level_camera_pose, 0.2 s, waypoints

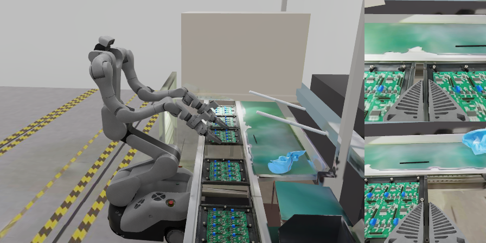R 232 804 1842, 79 61 -8, -10 0 -99, 10. L 311 807 2085, 79 61 -9, -11 0 -99, 10. Base. Camera 809, 0 34 94, 100 0 0
R558701711579561492490500401010 L578702771579561491489500401010 B500500500

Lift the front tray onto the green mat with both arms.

R558701711579561492490500400000 L578701772579561491489500401000
